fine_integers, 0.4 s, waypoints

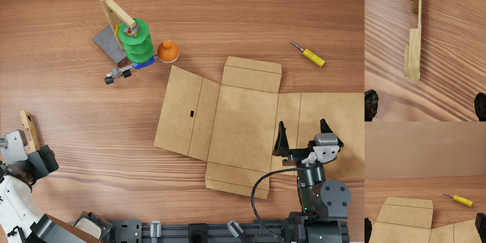R 242 -248 182, 100 4 -1, 4 -100 -3, 95. L 189 432 84, 46 17 -87, 39 -92 3, 79. Camera 20 2 890, 32 4 -95, -1 -100 -5
24227,-24755,18187,-21933,-47,-21784,9460,18851,43179,8402,-29070,-6030,-7754,7911

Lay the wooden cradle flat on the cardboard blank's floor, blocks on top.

24227,-24755,18192,-21931,-47,-21785,9460,19575,45003,8306,-28748,-6060,-7600,7796
